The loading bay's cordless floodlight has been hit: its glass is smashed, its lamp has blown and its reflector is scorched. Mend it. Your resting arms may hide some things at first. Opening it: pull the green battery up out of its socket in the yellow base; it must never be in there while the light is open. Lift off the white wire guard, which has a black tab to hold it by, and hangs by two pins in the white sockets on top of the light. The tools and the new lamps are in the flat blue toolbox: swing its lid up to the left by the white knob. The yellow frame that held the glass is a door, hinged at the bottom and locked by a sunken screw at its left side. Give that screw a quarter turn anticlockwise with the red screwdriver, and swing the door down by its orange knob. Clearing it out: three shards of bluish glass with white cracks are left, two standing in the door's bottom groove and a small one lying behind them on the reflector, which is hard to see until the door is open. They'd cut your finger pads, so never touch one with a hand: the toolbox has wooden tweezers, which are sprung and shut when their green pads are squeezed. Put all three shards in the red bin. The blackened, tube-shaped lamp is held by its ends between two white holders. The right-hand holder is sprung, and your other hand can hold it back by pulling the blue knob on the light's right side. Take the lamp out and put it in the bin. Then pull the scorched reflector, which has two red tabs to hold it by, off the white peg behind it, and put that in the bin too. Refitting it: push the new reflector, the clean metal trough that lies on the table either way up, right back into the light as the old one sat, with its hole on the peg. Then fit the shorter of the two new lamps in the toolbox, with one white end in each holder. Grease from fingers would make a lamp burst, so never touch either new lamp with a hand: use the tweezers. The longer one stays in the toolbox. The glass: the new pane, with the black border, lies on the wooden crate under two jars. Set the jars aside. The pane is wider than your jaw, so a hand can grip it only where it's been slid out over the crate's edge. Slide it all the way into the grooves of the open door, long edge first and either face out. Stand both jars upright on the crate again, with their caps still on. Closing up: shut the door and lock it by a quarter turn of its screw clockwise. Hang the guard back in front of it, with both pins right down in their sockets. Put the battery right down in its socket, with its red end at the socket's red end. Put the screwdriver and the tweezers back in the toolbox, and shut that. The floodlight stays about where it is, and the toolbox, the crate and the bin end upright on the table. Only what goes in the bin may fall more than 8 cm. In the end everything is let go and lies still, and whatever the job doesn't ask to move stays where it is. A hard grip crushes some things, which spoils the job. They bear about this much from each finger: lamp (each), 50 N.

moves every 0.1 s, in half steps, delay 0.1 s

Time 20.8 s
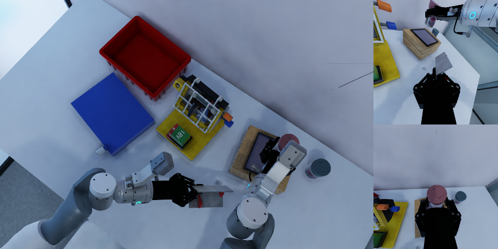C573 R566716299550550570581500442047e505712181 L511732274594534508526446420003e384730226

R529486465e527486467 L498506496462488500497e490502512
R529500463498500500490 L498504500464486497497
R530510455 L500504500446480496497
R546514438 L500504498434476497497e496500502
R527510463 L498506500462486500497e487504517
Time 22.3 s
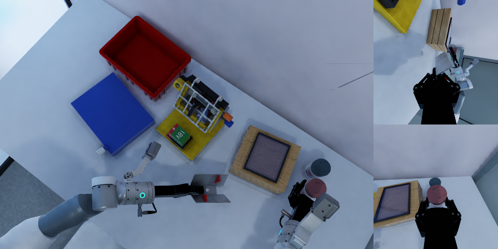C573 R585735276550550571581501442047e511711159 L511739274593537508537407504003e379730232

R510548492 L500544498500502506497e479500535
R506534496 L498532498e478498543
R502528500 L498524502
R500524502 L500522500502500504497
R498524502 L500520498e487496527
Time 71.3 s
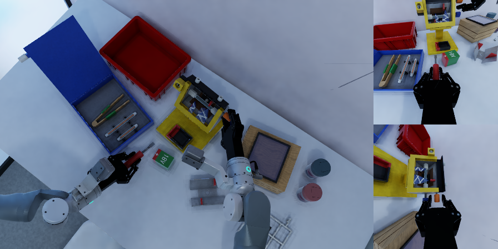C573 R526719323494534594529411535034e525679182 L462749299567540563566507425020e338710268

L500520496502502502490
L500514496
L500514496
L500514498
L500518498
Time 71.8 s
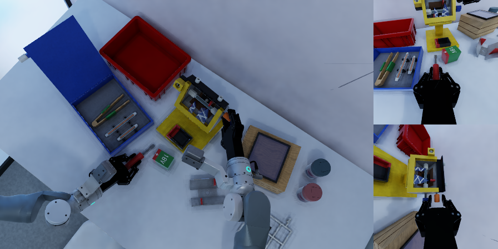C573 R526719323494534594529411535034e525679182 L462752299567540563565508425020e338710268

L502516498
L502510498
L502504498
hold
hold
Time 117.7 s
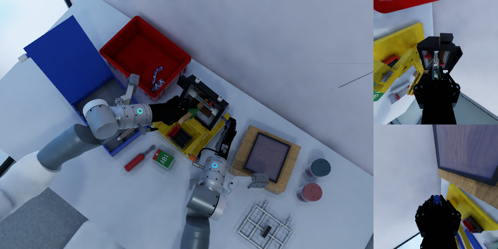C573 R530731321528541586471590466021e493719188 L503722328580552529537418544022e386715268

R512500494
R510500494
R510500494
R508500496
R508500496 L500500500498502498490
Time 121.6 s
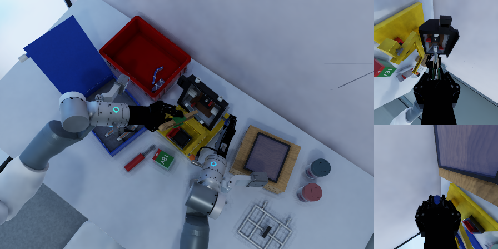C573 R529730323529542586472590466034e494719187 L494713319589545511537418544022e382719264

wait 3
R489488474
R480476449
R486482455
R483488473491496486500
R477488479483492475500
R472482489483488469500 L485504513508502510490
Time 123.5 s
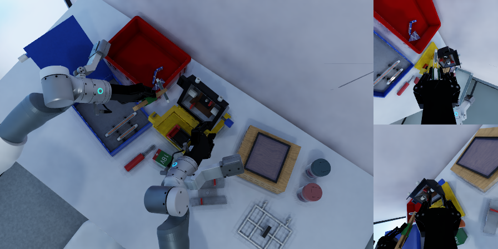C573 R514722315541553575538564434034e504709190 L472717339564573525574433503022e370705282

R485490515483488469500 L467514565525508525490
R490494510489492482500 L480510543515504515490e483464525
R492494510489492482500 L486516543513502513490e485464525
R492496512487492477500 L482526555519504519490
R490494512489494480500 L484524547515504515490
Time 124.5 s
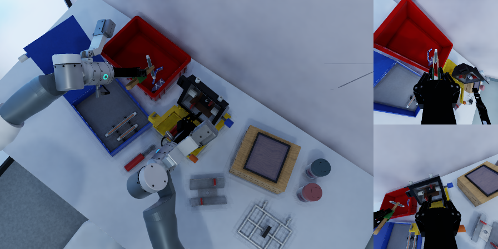C573 R510721321550552569568526431034e505700201 L465727358548579538587454484022e368695289

R495492516489494480500
R497494514491494486500
R499496514491494486500
R499494516491494484500
R496494512493496486500
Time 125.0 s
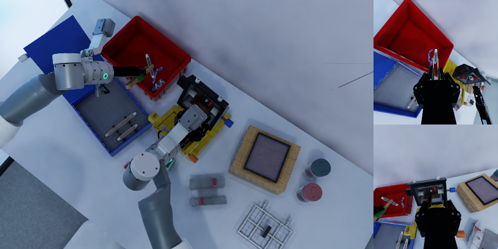C573 R509720324554551567574508433034e504696206 L465727358548579538587454484022e368693290

R498496512494496488500 Le490488506
R498496512494494488500 Le490486506
R498496508496496492500 L496498502
R498498504
hold
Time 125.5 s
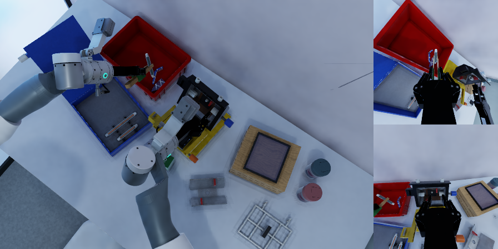C573 R509719326556550566576500435034e503693208 L464727358548579538588454484022e367692291

hold
hold
hold
hold
hold
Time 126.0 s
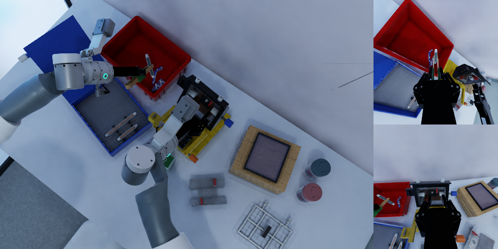C573 R509719327556550566576500435034e502693209 L464727358548579538588454484022e367692291

hold
R508508508500502500487
R517516517500502500487
R513512513500500500491
R512510510
R512512512
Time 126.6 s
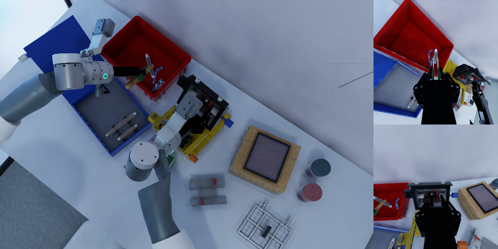C573 R512721329556550566576500435022e501693210 L465727358548579538588454484022e367692291

R514512511
R508508510500502500500
R508506508
R506508508
R508508508
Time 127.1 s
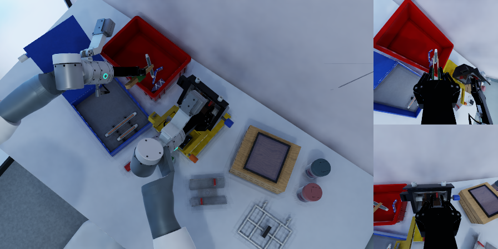C573 R514724332557550566576499435022e500693211 L465727358548579538588454484022e367692291

R508508510
R506504506
hold
hold
hold
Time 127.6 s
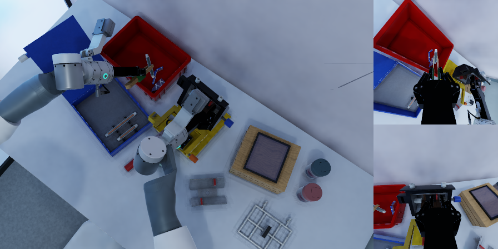C573 R515725333557550566576499435022e499692212 L465727358548579538588454484022e367692291

hold
R500500500500502500479 L500500500500500500514
R500500500500502500479 L500500500500500500506
R500500502500500500488
hold
hold
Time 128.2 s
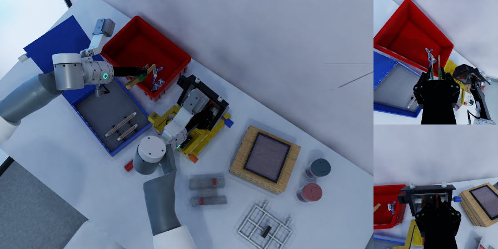C573 R515725333557550565576500435005e499692212 L465727358548579538588454484030e367692291

hold
hold
hold
hold
hold
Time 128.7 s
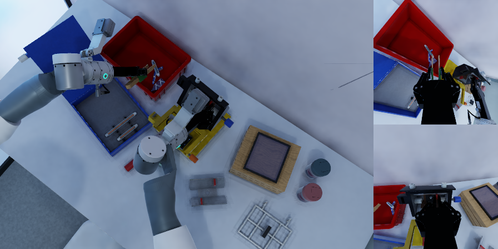C573 R515725333557550565576499434005e499692212 L465727358548579538588454484030e365692291

L489488478500508504500
L478476455502518508500
L470474445504526510500
R500500500 L464482441502528510500
L470490459502518508500
L470500457502518508500
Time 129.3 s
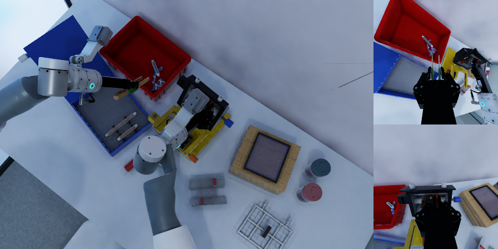C573 R515725333557550565576499434005e499692212 L458722345549582530586461466030e357690291

L468506443500526510500e454482500
L472508457502518508500e460478502
L470512461504518510500
L470520447502524510500
L474520455500520508500
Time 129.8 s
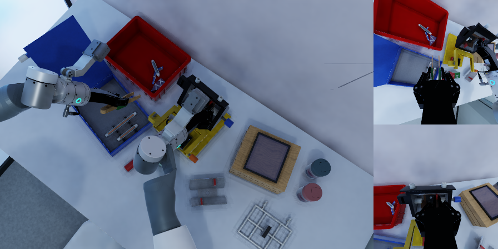C573 R515725333557550565575499434005e499692212 L452724332548585521580468448030e348687290

R494494494e508490500 L472530455500518510500
R490488488e512490498 L470536449502522510500e464484493
R490486488 L472536451500522510500e466480493
R485484485 L470532461502518510500
R481484481 L479526467502516506500
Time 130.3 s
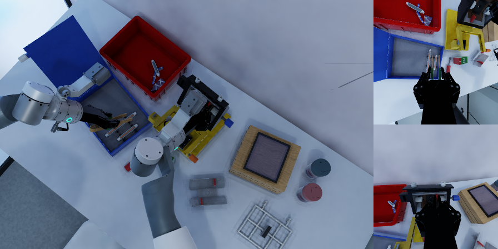C573 R513722330558549565575499434005e501691211 L445731321545588514571474435030e341685288

R481484483 L481530467500514506500
R485490485 L483524475500510506500
R485490485 L487518483500506504500
R485492487 L492514488500504502500e490486500
R488492488 L494512490500504502500e492484502
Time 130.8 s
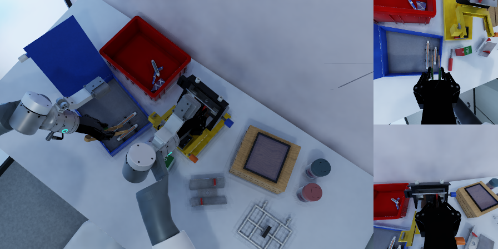C573 R510719327558549565575499434005e503691209 L442736314543590510566476429030e338684287

R490494488 L494506496
R490494488 L496504496502504502500
R490496488 L496506494
R490494490 L494508494500504502500
R492496492 L496506494
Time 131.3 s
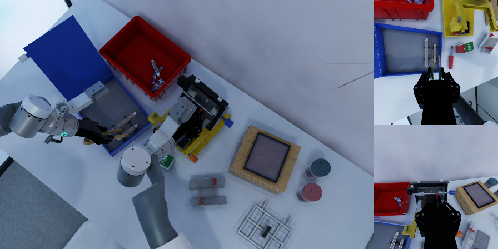C573 R508716324558549565575499434005e504691208 L441737313542590510564478427030e337682287

R496500496 L496504498
Le498490502
Le498490502
hold
hold
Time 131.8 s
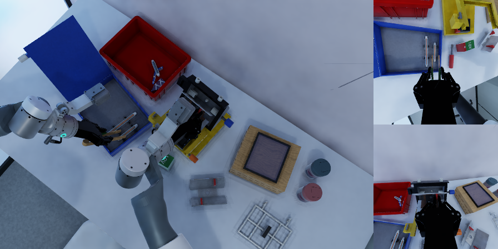C573 R507716324557549565575499434005e504691208 L441738313542590509564478427030e336681287

hold
hold
hold
hold
hold
R478484491506500512496
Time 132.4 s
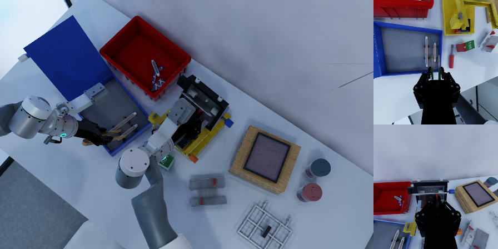C573 R507716324557550565575499434005e504692207 L441738313542590509564478426030e336681287

R455468482513498521496
R443458480517496527496
R441462482519494529496
R464476489513496517496
R472488503513498519496
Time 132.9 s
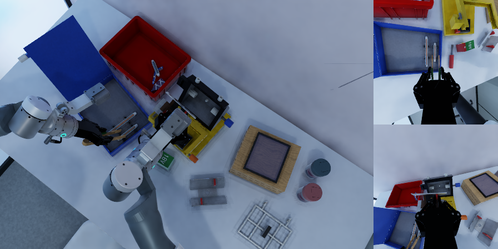C573 R495708320545551573575523438005e505695204 L441738313542590509564478426030e336681287

R467488513517498527496 Le498486504
R463490520519498531496 Le498484504
R463492524521496531496
R465496525521496531496
R467498525519498533496
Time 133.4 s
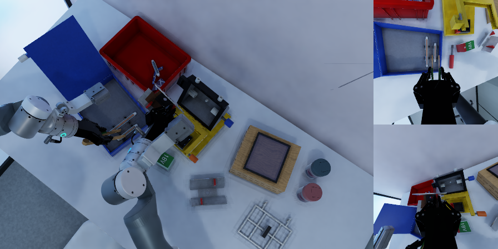C573 R487706325530547583567552447005e503700203 L441738313542590510564478427030e336680288

R469502531519498533496
R475504537519498531496
R480512543519496531496e484516501
R482514547519496531496e482516503
R488516549519498531496
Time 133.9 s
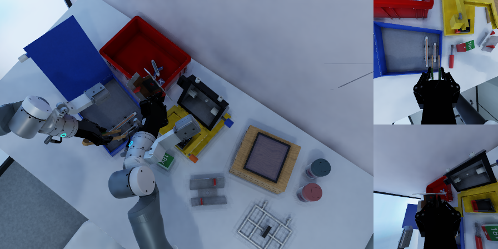C573 R480706335514537592550578461005e498705203 L441738313542590509564478426030e336679288

R484516549519498533496 Le500486504
R486522551519498531496 Le500486504
R488528555519496531496
R490536556517496529496
R494540552513498525496e471492527
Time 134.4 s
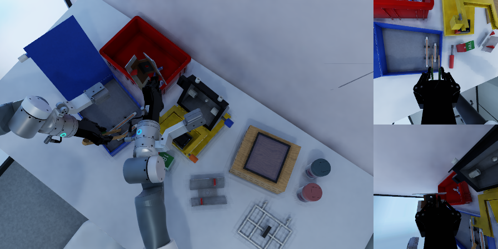C573 R477711349502521598527594479005e490709205 L441738313542590510564478426030e336678288

R493528532507498516496e489486520
R501520526 L506510504
R499518528502500502496 L510516508
R495520526 L510518508498500502500
R495516522 L508516506
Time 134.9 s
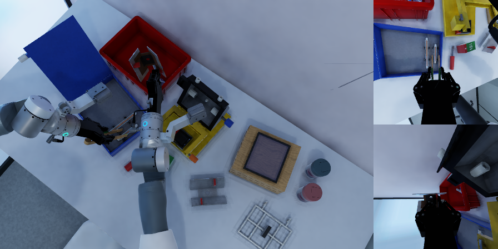C573 R476718356500518598519597482005e485707210 L442740314541591509564478426030e337679289

R497510518e499480518 L508512506
R499508514e503478516 L506510504
R501506514 L504508502e506490506
R500506512 L504508502e506488506
R496506512 L504504508
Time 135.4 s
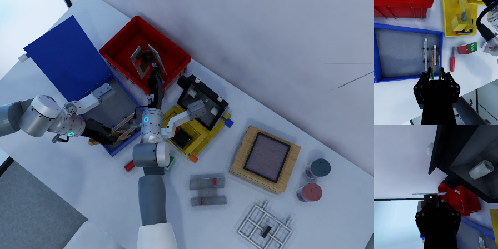C573 R476721360500518598519597482005e484703214 L444742314541591508564478426030e339679290

R496506512 L504504508
R496502508 L504504504
R496498504e508488506 L502502504
R498496502e510488504
R502494502
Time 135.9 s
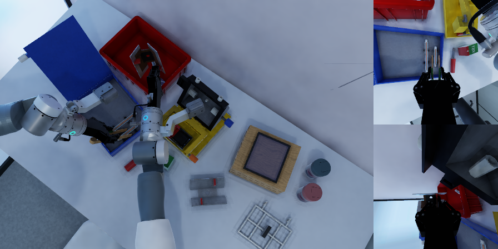C573 R476723361499518598518597482005e483702216 L444743315541591508564478427030e340679290

R502496502
R502496502
hold
hold
hold
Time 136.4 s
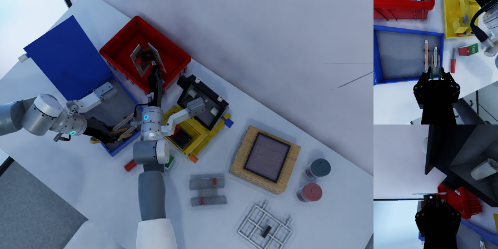C573 R476722361500518598519597483005e483701216 L444743315541591509564478426030e340679290

hold
hold
R500500500502500502524 L500500500498498500470
R500500500502500502524 L500500500498498500470
R500504498500500502519 L500500500500500500478
R498504498 L498500500500500500478
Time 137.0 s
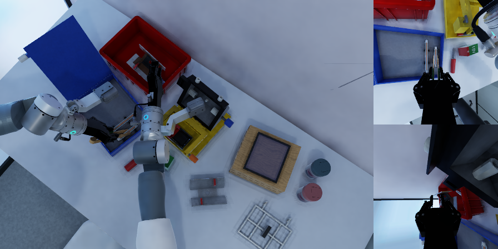C573 R476722361499517599518597484027e483701216 L444743315541591508564478427023e340678290

L498490498500500500478
Re510490502 L498480498
Re512490502 L500466500
R502496500 L502462502
L502468504
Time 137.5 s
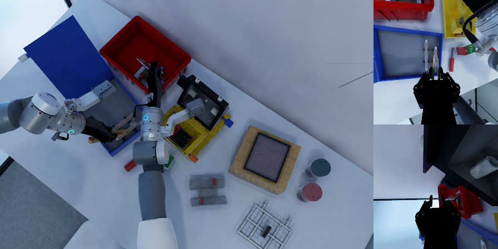C573 R476722361499517599518597484027e484700216 L444738315541591508565478427023e340677291

L502474502
L500476502
L500476502
L500480502e498480504
L500482500e498480504
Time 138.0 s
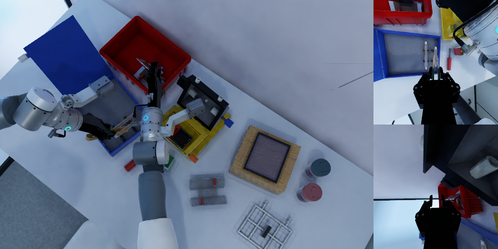C573 R476722361499517599518597484027e484700216 L444733315541591508564478427023e340675291

L500482502
L500482502
L500488500
L500494500
hold
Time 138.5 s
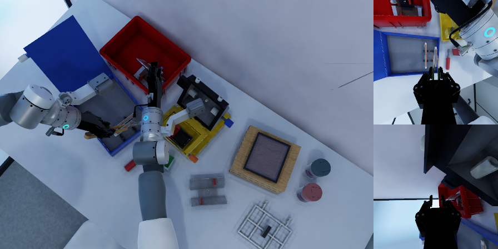C573 R476722361499517599518597484027e486700215 L444730315541591509565478427023e340672292

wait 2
R501476476
R502450450
R511462433494492490500
R517482431489484482500
R520492453491488484500
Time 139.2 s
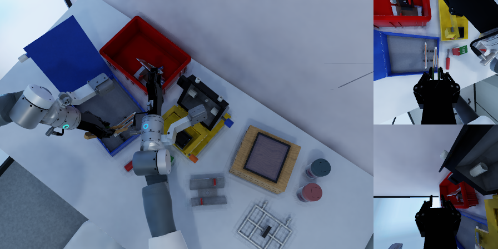C573 R478716349496521598524595480027e497701207 L444730315541591508564478427023e340672292

R522496457491486482500
R524504449485480477500
R542504442483482473500
R538496442485480473500
R536494440485478473500
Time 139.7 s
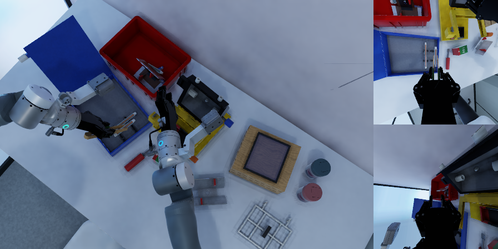C573 R484716336486535593546585475027e511695196 L444730315541591508564478427023e340672292

R540494442483480473500
R540494442483480473500e535468463
R538492442483480473500e531470465
R540492442485480473500
R540490442485480473500
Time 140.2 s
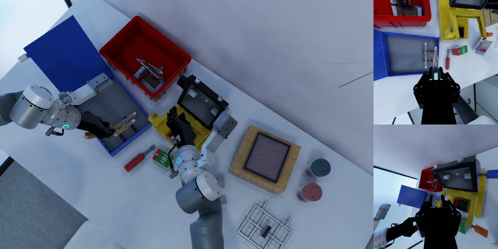C573 R493716321479553582570567474027e521686187 L444730315541591508564478427023e340672292

R540498442483480473500
R540500442485480473500
R540504442485480473500
R540508442483480473500
R538512442483480473500
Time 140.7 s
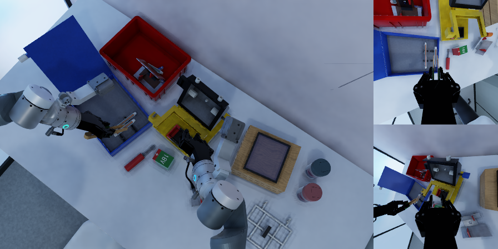C573 R502717305480570568588544481027e526677180 L444730315541591508564478427023e340672292

R538518442483480473500
R538526442483480473500
R536532444485480475500
R523520465491488484500
R521526467489490486500
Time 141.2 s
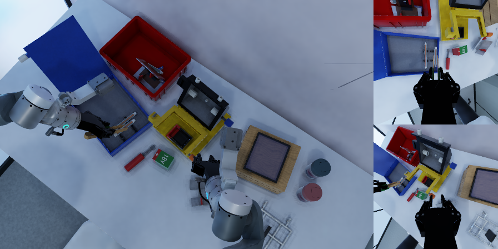C573 R511723292486582556597522492027e528672175 L444730315541591508564478427023e340672292

R524538457487484481500
R522536461489488484500e506472488
R517532469490490488500e506470492
R521528473491490486500
R517528475494492488500
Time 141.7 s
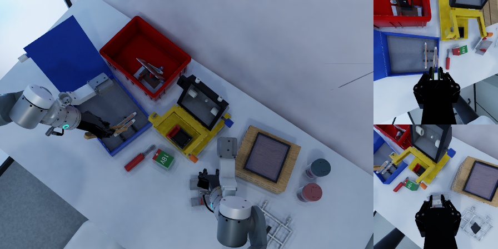C573 R516731284491588547600509502027e529667172 L444730315541591508564478427023e340672292

R513524479494494492500
R507520484494496494500e502476500
R510516488496498494500e502472500
R512510490498496492500
R508510490498496494500
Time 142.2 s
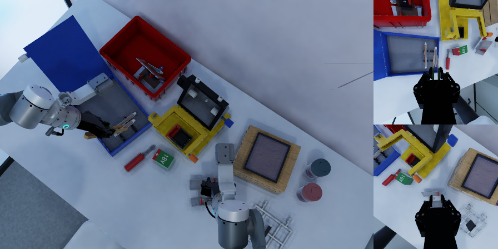C573 R518736280495590543600503506027e530664172 L444730315541591508564478427023e340672292

R506512492498498496500
R506512492498498496500
R504510492498498496500e500478504
R502506496e500478504
R504500498
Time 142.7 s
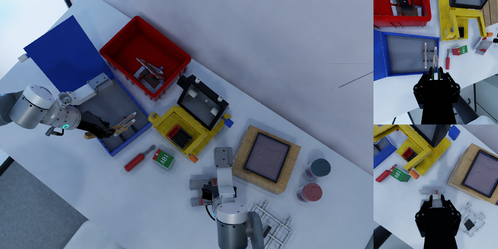C573 R519739278497591542600500507027e530662171 L444730315541591508564478427023e340672292

hold
hold
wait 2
R500518504500498500489
R500534504500496500489
R498532500498498502493
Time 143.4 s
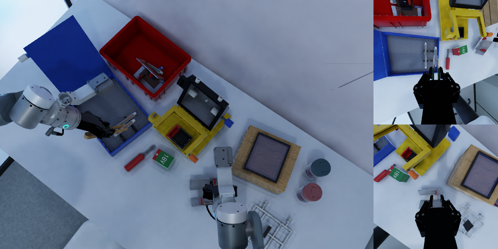C573 R520741279497591542600500509019e530662172 L444730315541591508564478427023e340672292

R498528500
R498526504
R498526502
R498520500e498494512
R498518500e498492510
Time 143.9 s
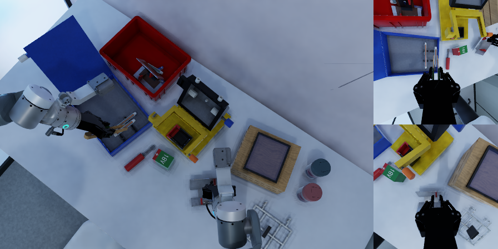C573 R519747279495591542600501509018e529664174 L444730315541591508564478427023e340672292

R500514502
R500514504
R500516504
R498514500
R498508500
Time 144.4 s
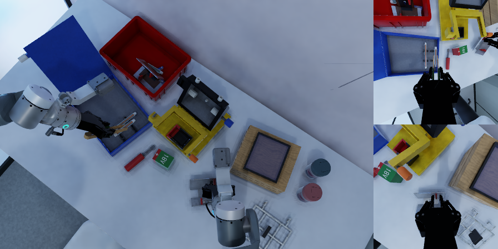C573 R519749280496591542600501509018e529663175 L444730315541591508564478427023e340672292

R498504500
hold
hold
hold
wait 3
R502500500500500498482
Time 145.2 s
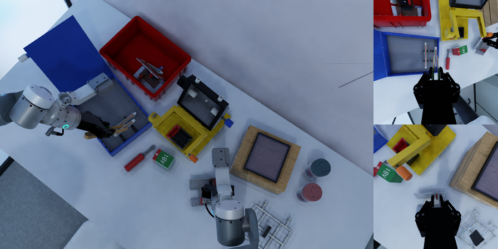C573 R519750280496591542600501509018e529664176 L444730315541591508564478427023e340672292

R502500498498500498482
R498500498498500500491
hold
R500476500
R500454500
